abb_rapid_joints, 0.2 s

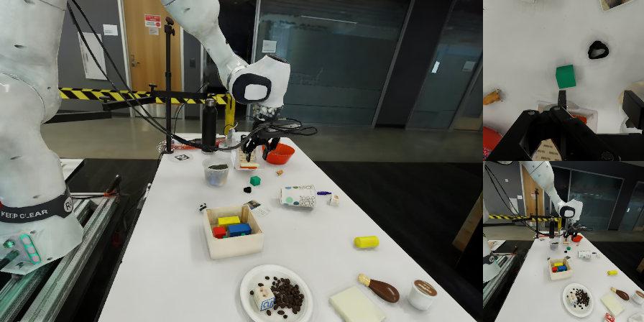R joints 6 19 15 -118 11 140 -90, 554 253 134, -2 22 -98, -97 -22 -3, 62. Camera 351 -505 463, 18 90 -40, 98 -16 9
MoveAbsJ [6.4,18.7,15.2,-117.9,11.4,140.1,-90.1], vmax, fine, tool0;
g_MoveTo 62.1;

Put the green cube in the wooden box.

MoveAbsJ [9.5,25.3,14.1,-109.9,7.3,137.2,-84.7], vmax, fine, tool0;
g_MoveTo 62.6;
